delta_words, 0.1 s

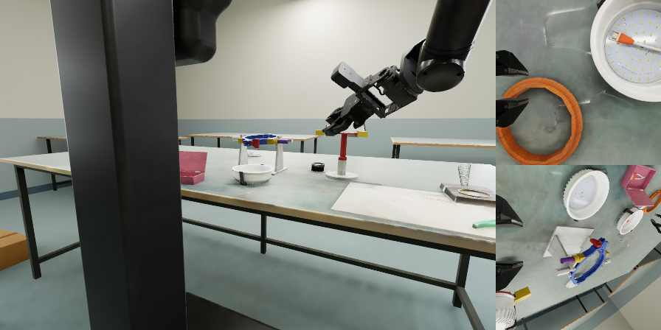R 251 16 766, -45 45 77, 40 -67 62, 39. L -443 142 1110, 0 100 0, -45 0 -89, 26. Camera 212, 0 18 98, 100 0 0

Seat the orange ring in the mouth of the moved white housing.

R left 6 up 2 near 6 tipnear 7 tipleft 6 open 1 L right 0 open 1
